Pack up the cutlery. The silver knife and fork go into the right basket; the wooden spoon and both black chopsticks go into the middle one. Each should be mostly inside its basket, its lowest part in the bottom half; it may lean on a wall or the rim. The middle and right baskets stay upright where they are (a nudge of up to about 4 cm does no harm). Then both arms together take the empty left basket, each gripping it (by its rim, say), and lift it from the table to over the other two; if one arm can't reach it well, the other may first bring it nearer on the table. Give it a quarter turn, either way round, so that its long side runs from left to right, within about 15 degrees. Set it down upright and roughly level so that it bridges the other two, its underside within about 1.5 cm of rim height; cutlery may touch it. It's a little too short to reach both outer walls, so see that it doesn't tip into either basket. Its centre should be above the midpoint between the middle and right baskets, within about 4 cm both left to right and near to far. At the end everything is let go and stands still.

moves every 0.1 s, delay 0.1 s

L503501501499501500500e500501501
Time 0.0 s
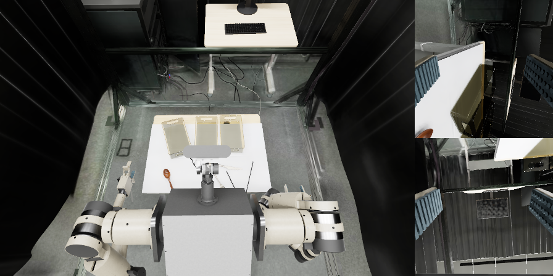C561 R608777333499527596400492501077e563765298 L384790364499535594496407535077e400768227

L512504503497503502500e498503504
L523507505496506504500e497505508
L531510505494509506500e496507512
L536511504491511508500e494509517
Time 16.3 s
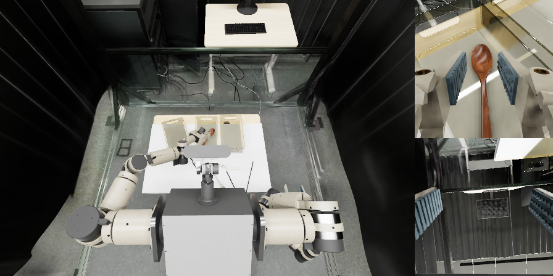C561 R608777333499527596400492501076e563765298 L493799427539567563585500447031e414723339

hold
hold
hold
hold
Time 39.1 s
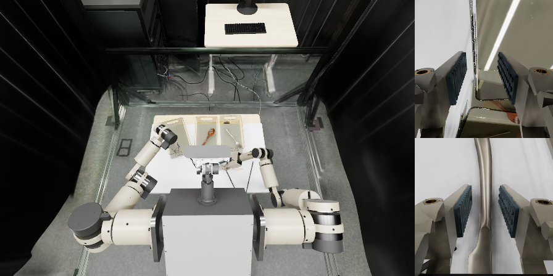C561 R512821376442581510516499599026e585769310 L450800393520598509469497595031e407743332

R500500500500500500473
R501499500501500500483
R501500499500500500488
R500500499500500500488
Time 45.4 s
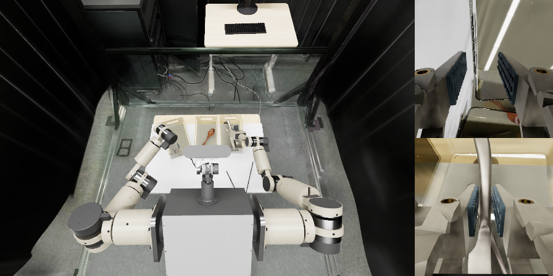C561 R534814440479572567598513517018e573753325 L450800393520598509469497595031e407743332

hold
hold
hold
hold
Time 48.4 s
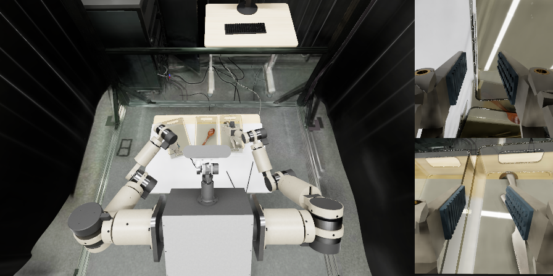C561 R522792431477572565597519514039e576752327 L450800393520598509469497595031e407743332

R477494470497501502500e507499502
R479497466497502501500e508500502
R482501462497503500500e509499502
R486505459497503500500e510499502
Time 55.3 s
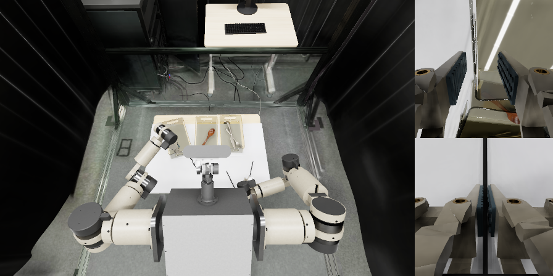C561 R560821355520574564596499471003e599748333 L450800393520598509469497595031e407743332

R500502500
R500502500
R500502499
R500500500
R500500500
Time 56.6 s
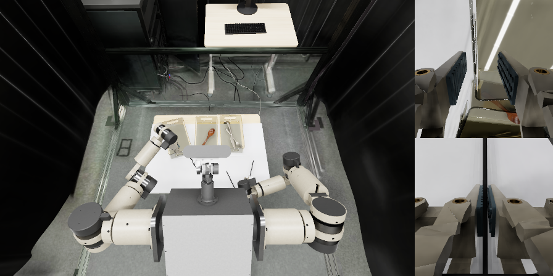C561 R560815355520575564596499471004e599746334 L450800393520598509469497595031e407743332

R500487501
R500487501
R500487502
R500486502
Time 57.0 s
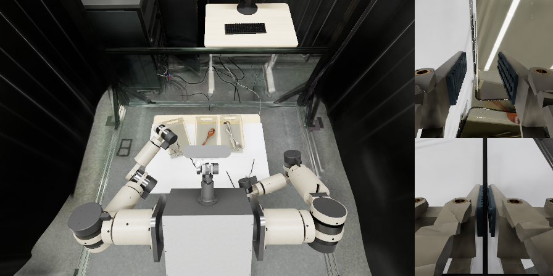C561 R560810356520575564596499471004e598743336 L450800393520598509469497595031e407743332

R500486501
R500487501
R499487501
R499487501e496487507
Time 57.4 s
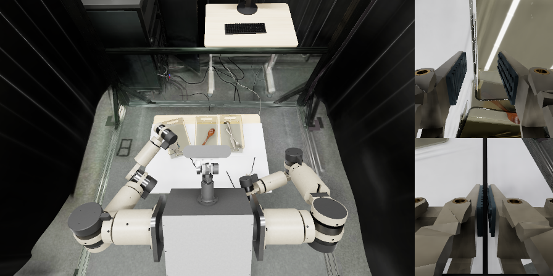C561 R560804356520575564596499471004e598740338 L450800393520598509469497595031e407743332

R500487501e495485508
R500486502
R500487502
R500487501
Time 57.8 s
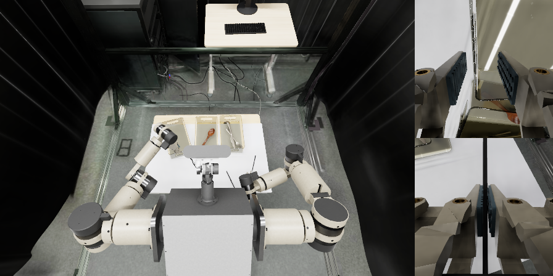C561 R560798356520575564596499471004e596735340 L450800393520598509469497595031e407743332

R500487501
R500487501e495481507
R500487501e494477508
R500486502
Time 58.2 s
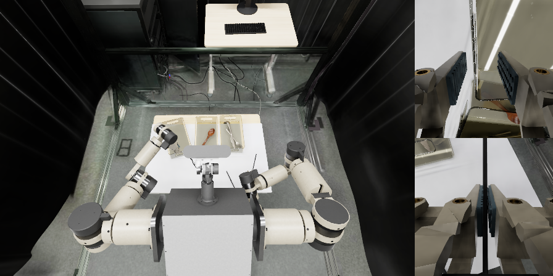C561 R560793356520575563596499471004e595730342 L450800393520598509469497595031e407743332

R499486502
R499492501
Re498493502
Re498494502
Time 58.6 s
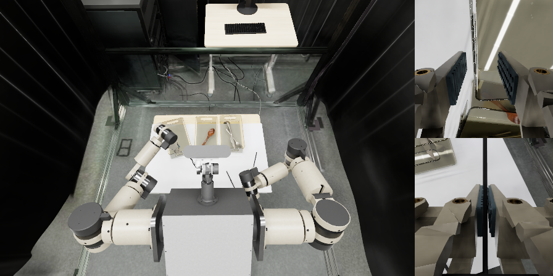C561 R560788357520575564596499471004e594726344 L450800393520598509469497595031e407743332

hold
hold
hold
R498501501e500500500
R491502503499499501500e499501500
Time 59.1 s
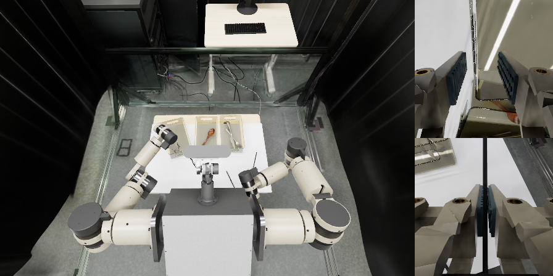C561 R560788357520575564596499471004e594725344 L450800393520598509469497595031e407743332

R482504505498497502500e497501499
R474506508497496502500e495502499
R467507511497494503500e494503498
R460506515497493504500e493503498
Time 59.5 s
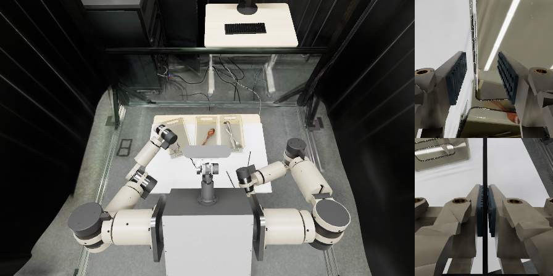C561 R551790360514577562597501476004e592726344 L450800393520598509469497595031e407743332

R455505519497492503500e491504498
R452504523498491504500e490505497
R450502527498490504500e490505497
R450499532499489504500e489504497
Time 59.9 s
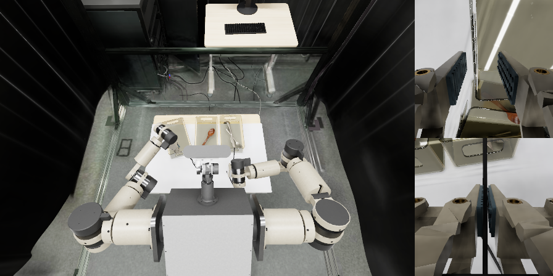C561 R530792369501580560599506490004e589727343 L450800393520598509469497595031e407743332

R451497536501489504500e489504496
R455496538503489503500e487505496
R459495540504488502500e487505496
R464495542504488501500e488504496
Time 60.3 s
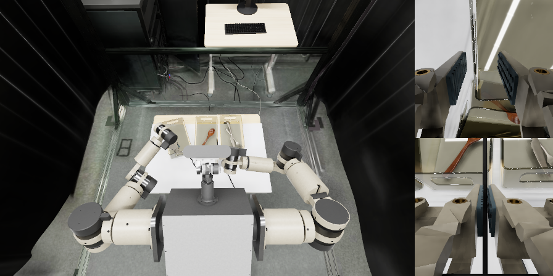C561 R509791385486578561599511509004e584729341 L450800393520598509469497595031e407743332

R469496543505489500500e487504495
R475497542506489499500e487504495
R481499539507490497500e488503495
R485501537507490496500e487503495
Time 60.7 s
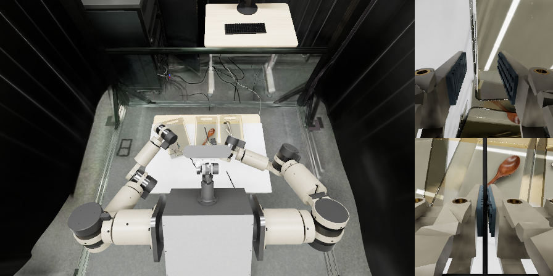C561 R496789404476573564596508527004e579731339 L450800393520598509469497595031e407743332

R489503533507490496500e489503495
R493506529506491496500e491502496
R496507525506492495500e490501496
R498508521506493495500e491502496
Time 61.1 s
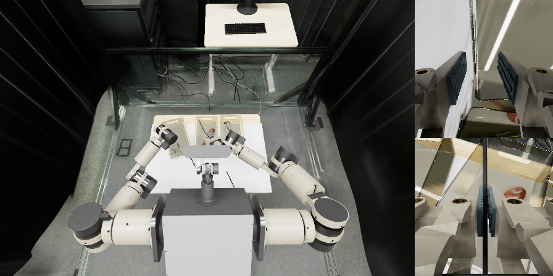C561 R491791418471567568591498542004e574732337 L450800393520598509469497595031e407743332

R499509516505494495500e492501496
R500509512504495495500e493501497
R500507509503495496500e494501497
R500505506502497498500e497500498
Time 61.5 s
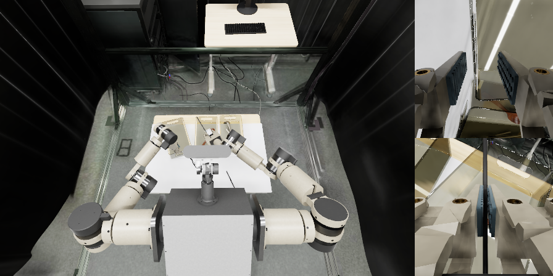C561 R491794425469564570586487550004e571733335 L450800393520598509469497595031e407743332

R500503503501498499500e497500499
Re498500499
hold
hold
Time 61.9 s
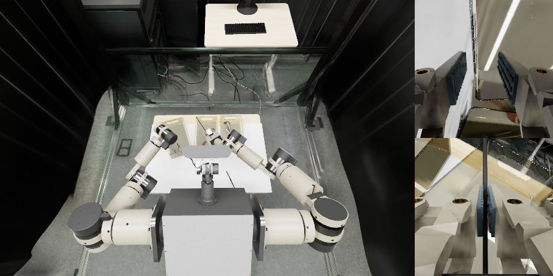C561 R491795426468564570584485552004e571733335 L450800393520598509469497595031e407743332

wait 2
R500506500
R500511500
R500513500
R500513500
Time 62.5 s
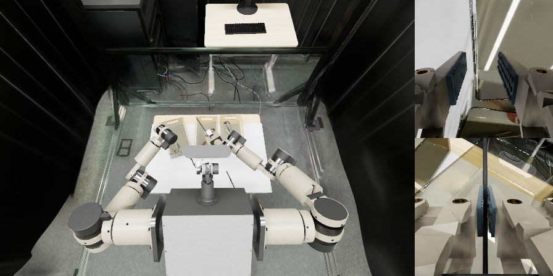C561 R491798426468564570584485552004e570734334 L450800393520598509469497595031e407743332

R500513499
R499513499
R499513500
R500512500
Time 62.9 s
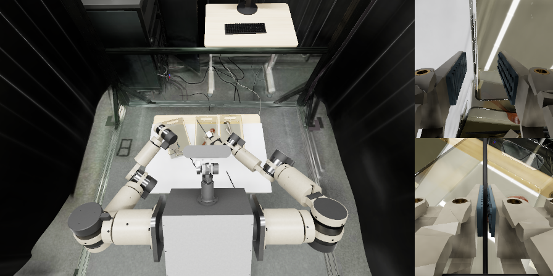C561 R491804426468564570584485552004e567734333 L450800393520598509469497595031e407743332

R500512499
R500513499
R500513499
R500513499
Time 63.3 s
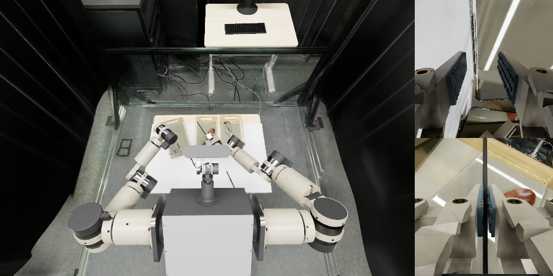C561 R491809426468564570584485552004e563733331 L450800393520598509469497595031e407743332

R499510499e496514493
R500508500
R500505499499501501523
R500502499499501501523
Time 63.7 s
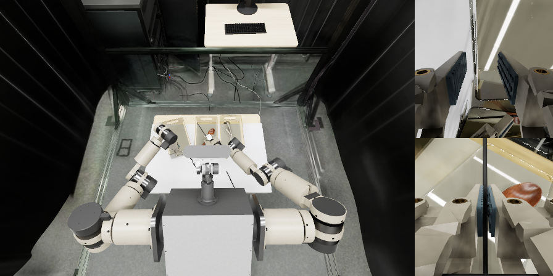C561 R491813426468564570584485552006e560735329 L450800393520598509469497595031e407743332

R500500500500500500517
hold
hold
hold
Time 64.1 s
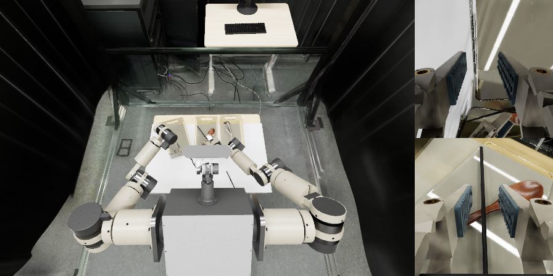C561 R491813426468564570585486551026e560736329 L450800393520598509469497595031e407743332

hold
R501494499
R501488498
R502491501e512510501
R501491499e511514498
R502489497
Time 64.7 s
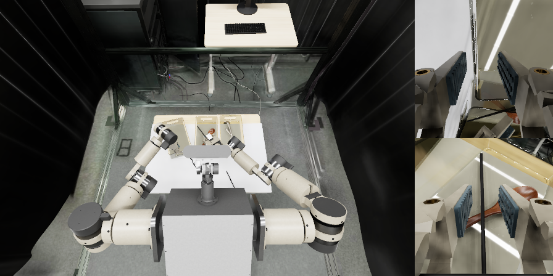C561 R491809425468564570585486551026e564737330 L450800393520598509469497595031e407743332

R501492499
R501493499
R501489497
R501492498
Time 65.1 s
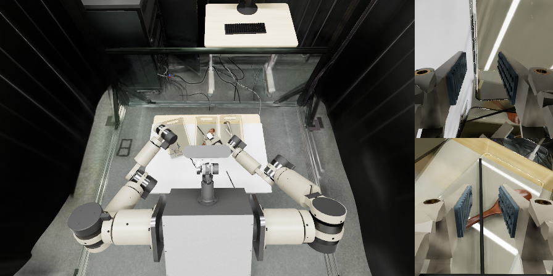C561 R491805424468564570585486551026e568740330 L450800393520598509469497595031e407743332

R502494497500500500514
R503493495500500500514
R503492494500500500509
R503492493
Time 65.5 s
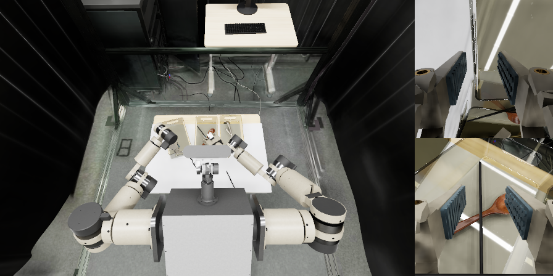C561 R492802422468564570584486552039e572742331 L450800393520598509469497595031e407743332

R503492493
R503492494
R503492494
R504492493
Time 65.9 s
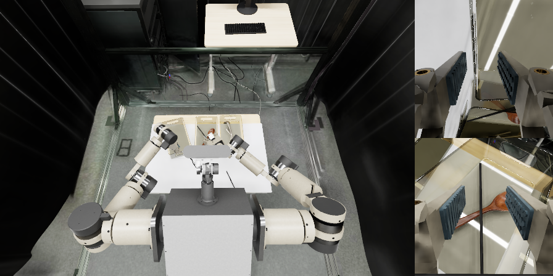C561 R493798420468564570584486552039e576744331 L450800393520598509469497595031e407743332

R504492493
R503492494
R501495497
hold
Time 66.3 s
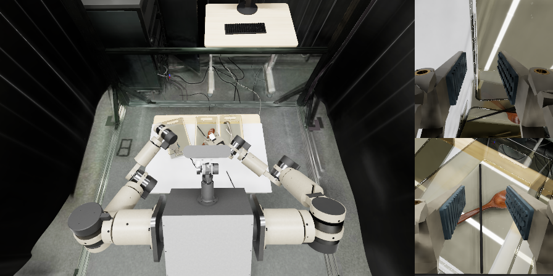C561 R495795417468564570584485552039e578746331 L450800393520598509469497595031e407743332

hold
hold
R500500498e501501500
R499499493e502501500
R497499487500501501500e504500501
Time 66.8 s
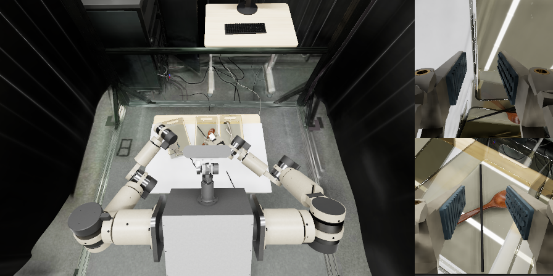C561 R495795416468564570585486551039e579746331 L450800393520598509469497595031e407743332

R495499480499501502500e506500501
R495499473499500502500e507501501
R496501467499501502500e509501502
R498505460499501502500e510500502
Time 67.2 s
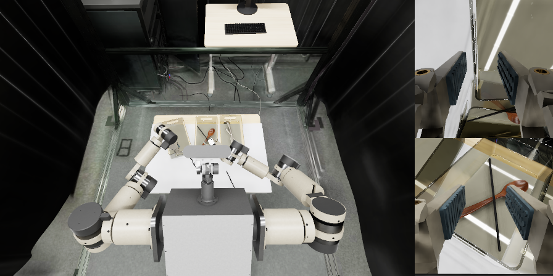C561 R493795406468564569586489550039e582746332 L450800393520598509469497595031e407743332

R502508454498501502500e512499503
R508511450497501502500e512499503
R513514448497501502500e513499503
R519518446497502501500e512498503
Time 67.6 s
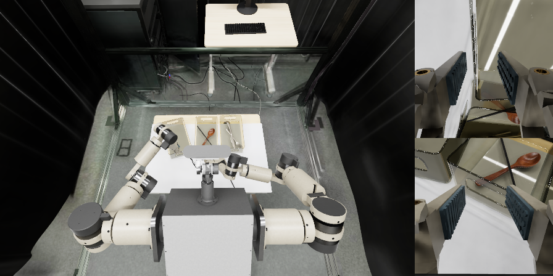C561 R495799385467566568587494548039e587746333 L450800393520598509469497595031e407743332

R526519445496502500500e512497504
R532519447496502500500e513497504
R537518451496502500500e513497504
R541517455496502500500e513496504
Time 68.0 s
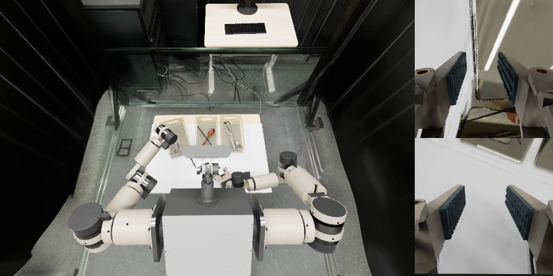C561 R508807362469570565589498545039e592745335 L450800393520598509469497595031e407743332

R542515460497502499500e511496504
R541512466497502499500e509497503
R538509472497503499500e508497503
R532506479498502499500e506497502
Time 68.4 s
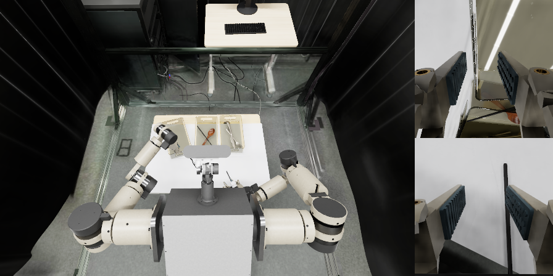C561 R526813346472573562591500541039e596743336 L450800393520598509469497595031e407743332

R523504486499501499500e505498502
R514502492e503499501
R504501497e501499501
hold
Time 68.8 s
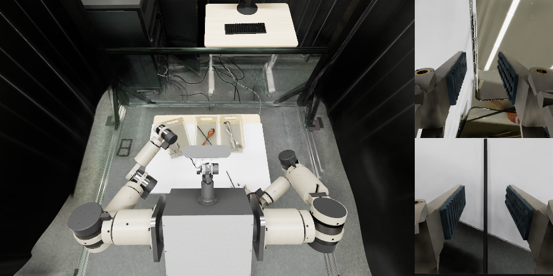C561 R535814340474574562592499539039e598743337 L450800393520598509469497595031e407743332

hold
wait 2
R500505500
R500510501
R501511501
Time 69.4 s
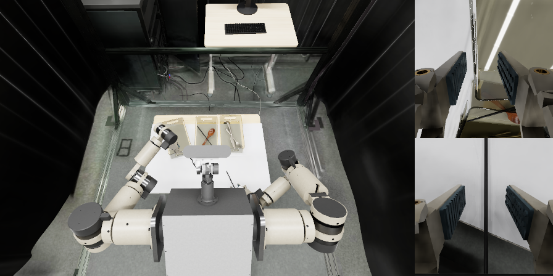C561 R535816341474574562592499540039e598743337 L450800393520598509469497595031e407743332

R501511501
R500509500
R500507500e497498501
R500505500e496496502
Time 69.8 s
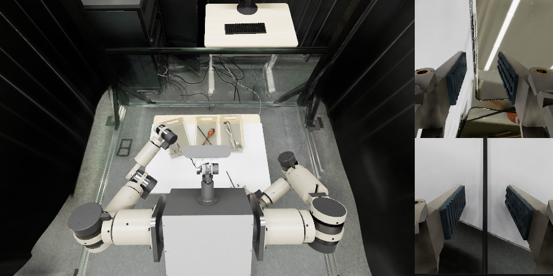C561 R535820341474574562592499539039e599744336 L450800393520598509469497595031e407743332

R500502500
R500501500499500500495
R500500500499500500495
R500500500500500500492
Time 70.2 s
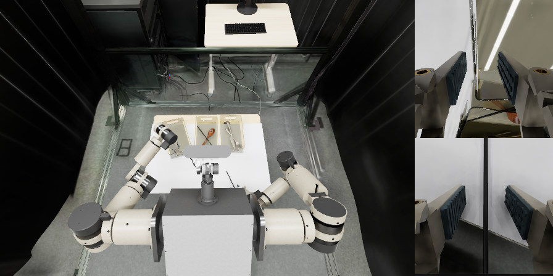C561 R535821341474575561592499539037e598744336 L450800393520598509469497595031e407743332

R500500500500500500492
R500500500500500500492
R500500500500500500492
R500500500500500500492
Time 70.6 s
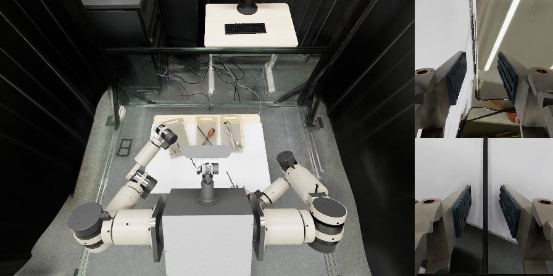C561 R535821341474575561592499539027e598744336 L450800393520598509469497595031e407743332

R500500500500500500492
R500500500500500500492
R500500500500500500492
R500500500500500500492
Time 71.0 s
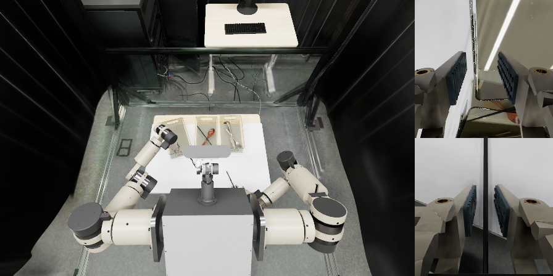C561 R535821341474575561592500539016e598744336 L450800393520598509469497595031e407743332

R500500500500500500494
R500500500500500500495
R500500500500500500495
R500500500500500500495
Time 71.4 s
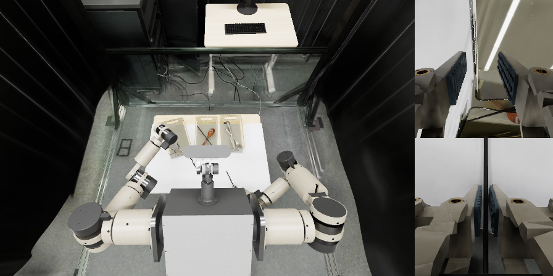C561 R535821341474575561592500539005e598744336 L450800393520598509469497595031e407743332

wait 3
R500500500500500500506
hold
R500501500
hold
hold
R500501500
R500502500
R500502500
R500502500e495497502
R500500500
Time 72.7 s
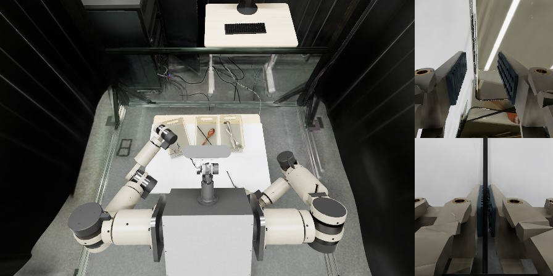C561 R536821341475575561592499539004e598744336 L450800393520598509469497595031e407743332

R500500500
R501498500
hold
hold
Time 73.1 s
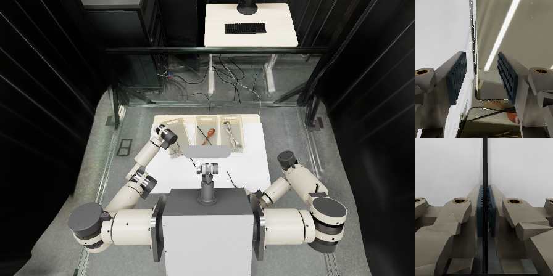C561 R536821340474575561592499540004e599743337 L450800393520598509469497595031e407743332

R500494500
R500488500
R499487500
R498487500
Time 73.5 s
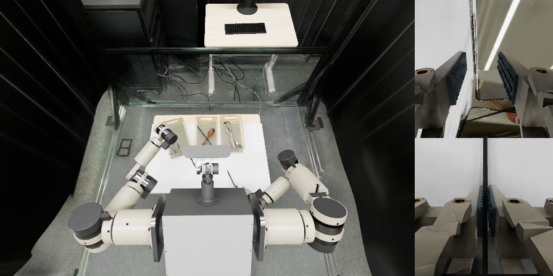C561 R536817340474575561592499539004e598742337 L450800393520598509469497595031e407743332

R498487500e490490505
R498487501e489489506
R497487501
R497487500
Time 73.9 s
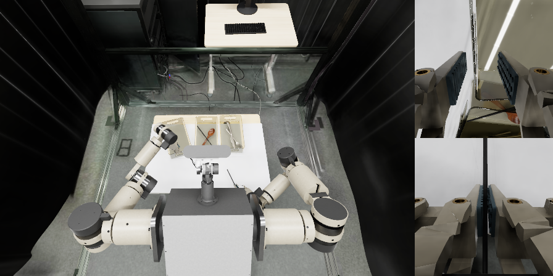C561 R536812341474575561592499539004e596738339 L450800393520598509469497595031e407743332

R499493500
hold
hold
hold
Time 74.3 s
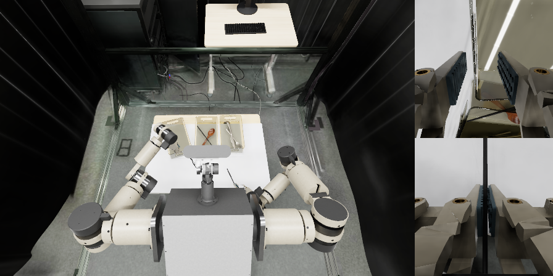C561 R535809341474575561592500539004e595737340 L450800393520598509469497595031e407743332

R497499501e497501499
R488498505e496502499
R477496510502499501500e494503498
R467493515502498503500e493504497
R459490520502498504500e492504497
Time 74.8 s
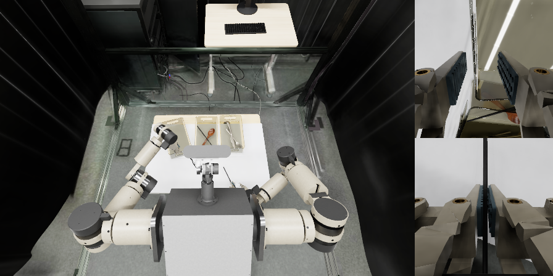C561 R528808344472574562591500541004e593737339 L450800393520598509469497595031e407743332

R454486527503498504500e490505496
R450482533504498503500e488505495
R450479539504498503500e486505495
R451476544504498504500e487505495
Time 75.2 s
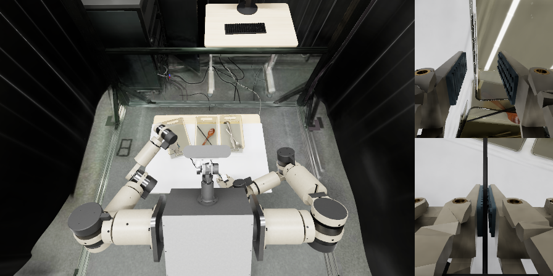C561 R507801356466569564590502544004e588739337 L450800393520598509469497595031e407743332

R456473551505499503500e486505494
R463473555505499502500e485505494
R471475557505499501500e485504494
R480479558505500499500e484503494
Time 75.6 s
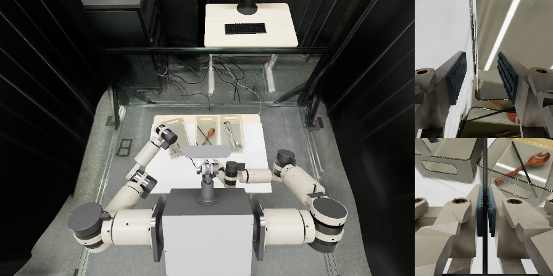C561 R488790379462562568588502547004e582741335 L450800393520598509469497595031e407743332

R487484558504501498500e483502494
R495490556503501498500e484502494
R501496551502500497500e486502494
R506503545501500496500e487501495
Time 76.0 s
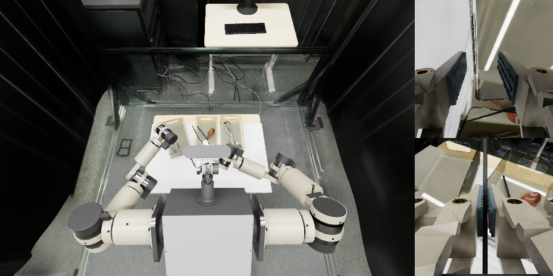C561 R483783404464559572588496548004e576742332 L450800393520598509469497595031e407743332

R509509539500500496500e487500496
R511513532499499495500e489500496
R511516525499499496500e490500496
R510518519499499497500e492500497
